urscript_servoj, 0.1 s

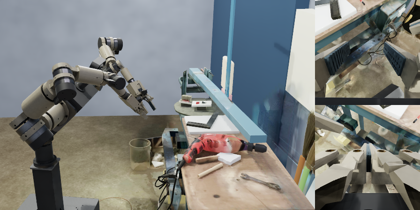R joints 85 82 135 77 -40 31 0, 638 -88 103, 46 44 -77, 69 -73 0, 0. L joints -116 105 37 -92 -133 30 -56, 651 17 98, 60 -35 -72, -51 -86 0, 58. Base. Camera 920 -1752 782, -12 93 -34, 99 13 0
servoj([1.4911, 1.4387, 2.3565, 1.3423, -0.6948, 0.5369, 0.0046]) # right
rq_move(255) # right
servoj([-2.0291, 1.8323, 0.6397, -1.6036, -2.3205, 0.5278, -0.9733]) # left
rq_move(60) # left
set_base([0.000, 0.000, 0.0000])

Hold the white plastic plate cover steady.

rq_move(63) # left
set_base([0.010, 0.000, 0.0000])
